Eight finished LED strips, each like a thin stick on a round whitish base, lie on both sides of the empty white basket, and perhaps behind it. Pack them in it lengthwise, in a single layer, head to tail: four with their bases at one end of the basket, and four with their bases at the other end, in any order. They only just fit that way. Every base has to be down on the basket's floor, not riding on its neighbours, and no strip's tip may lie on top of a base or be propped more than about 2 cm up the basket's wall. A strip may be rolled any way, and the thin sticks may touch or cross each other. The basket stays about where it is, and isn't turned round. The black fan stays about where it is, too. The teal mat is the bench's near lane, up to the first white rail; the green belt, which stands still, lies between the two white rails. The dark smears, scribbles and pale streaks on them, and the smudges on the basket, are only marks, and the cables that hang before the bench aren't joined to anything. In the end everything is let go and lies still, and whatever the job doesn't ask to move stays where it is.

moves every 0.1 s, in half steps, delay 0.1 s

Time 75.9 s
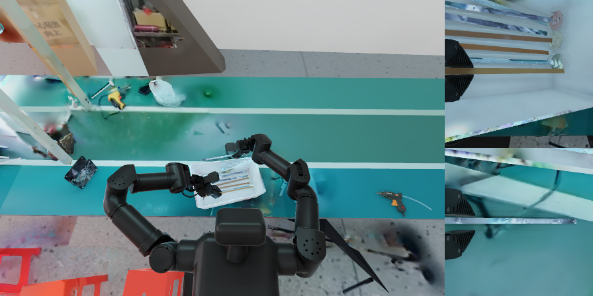C559 R520823430470593522483472595020e582737343 L499818363550586511521500402009e403714327

R498520500 L500530496
R498516500 L498522498
R498514500 L498516498
R500508500500500500479 L500510498500502500514
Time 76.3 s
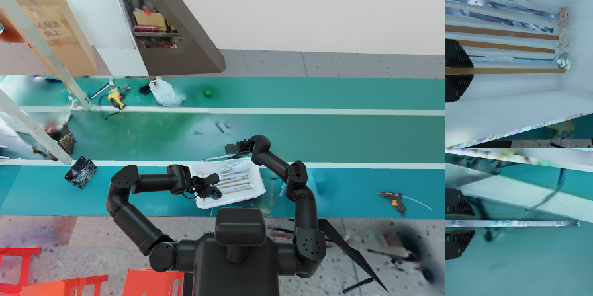C559 R520827430470593522483472595020e581738342 L499823363550586511521500402009e404716328

R498504500500500500479 L500506498500502500509
R498502502500500500487 L500502498500500500508
R498502500500500500491
R498500500500500500491
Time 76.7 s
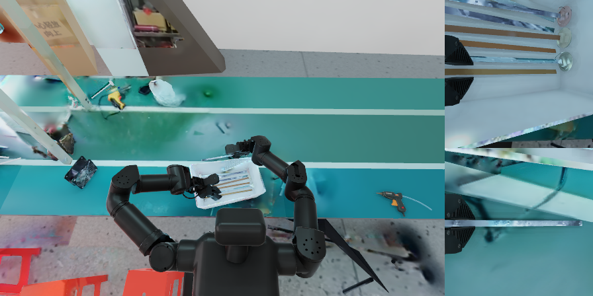C559 R520827430470593522483472595009e580739342 L499823363550586511520500402017e404717328

R498500500500500500491
hold
R500458500 L500454498
R500416500 L500406500
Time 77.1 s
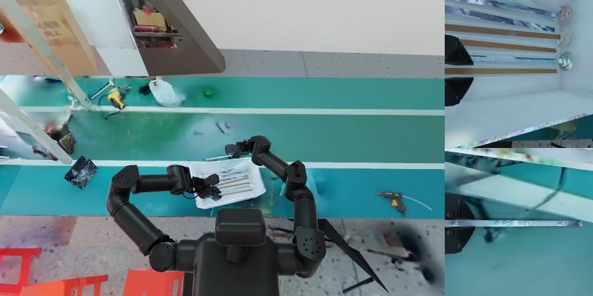C559 R520827429470593522483473595009e581738342 L499822362549586510521499402017e403716327

R497384506 L505374511
R497382508 L505372511
R499384506 L503374508504502499540
R499386506 L501374508504502499540
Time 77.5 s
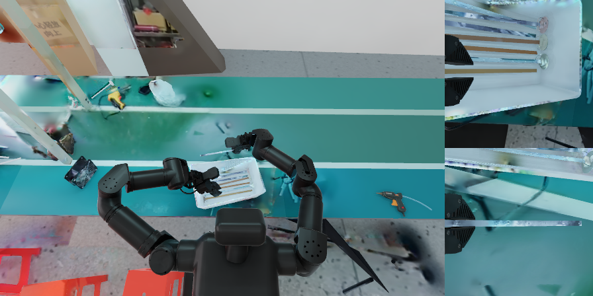C559 R520807429470593521483473595009e587729344 L499801361549586509520498402022e400706323

R499428506 L501422508504500500540
R499470506 L501468508504500500540
R504498500 L500496502500500500540
R504498500 L500498502500500500540
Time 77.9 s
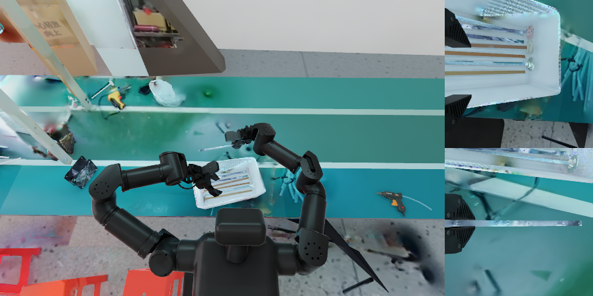C559 R519796430470593522483472595009e589724344 L499788362550586510520500402073e399700320

L500498504502500500527
L500498502502500500515
L500498502500500500505
hold
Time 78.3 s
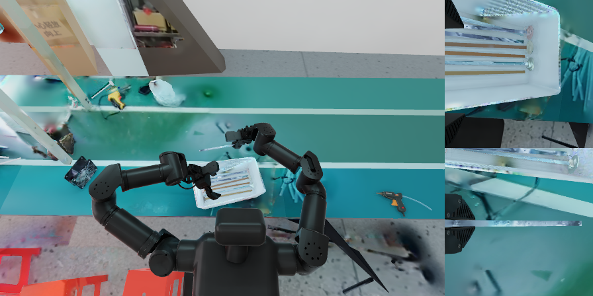C559 R520796430470593522483472595009e590724344 L499788362550586510520500402108e399700320

hold
hold
hold
L484496514502494500500e493500491
L435490550505480505500e474502469
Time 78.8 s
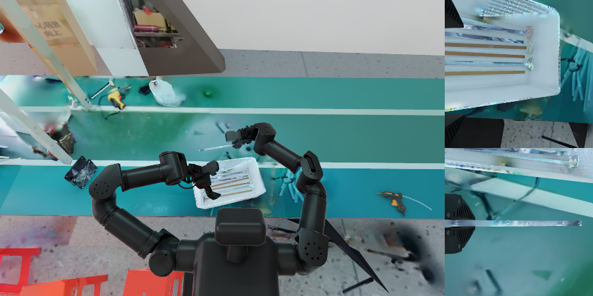C559 R520795430470593522483472595009e590724344 L498787363549586511521500402108e397700317

L368484590509460507500e453510438
L315476608509444507500e439520410
L284474596507434505500e438536396
L280480569504432500500e445552390
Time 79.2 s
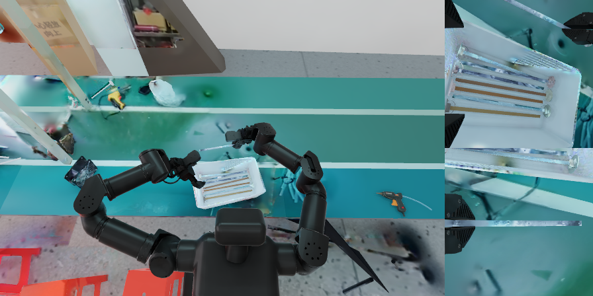C559 R520795430470593522483472595009e590724344 L470784379539587528549506413108e389703306

L300492536499436494500e458566398
L338506510497446490500e472570414
L384514496496460487500e484562436
L435514492497476492500e493538463
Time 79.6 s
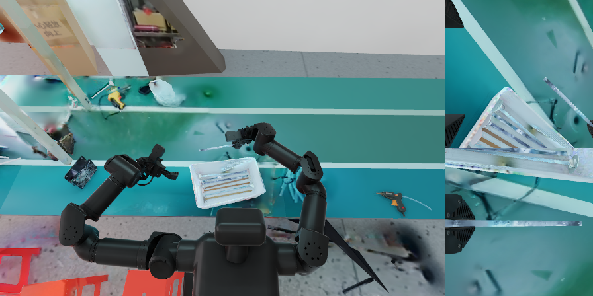C559 R520795430470593522483472595009e590724344 L433783386528586542580503440108e381715287

L474508495499490496500e498518486
L496502500
hold
hold
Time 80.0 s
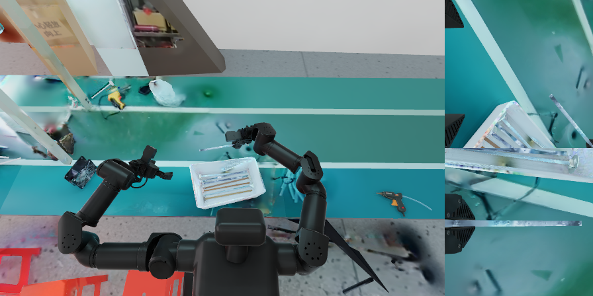C559 R520795430470593522483472595009e590724344 L427784385527586543584500446108e381719283

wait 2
R500498488496498500491e504496500
R502496450484498500491e518484498
R507492398469496502491e539470493
R517490351458494501491e558458487
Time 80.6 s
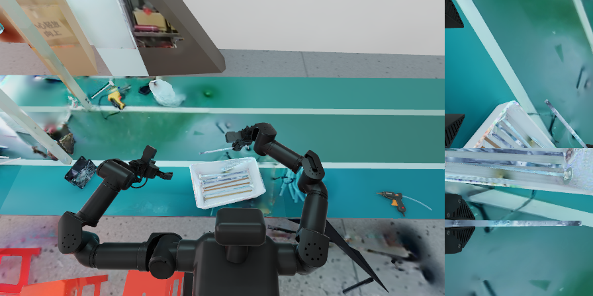C559 R520795421469594513482481597009e593721344 L427785385528586543584500446108e381719283

R531490314450494498491e565452480
R542486294444494495491e565454476
R547482298446494493491e560460473
R543480332457496493491e547468476
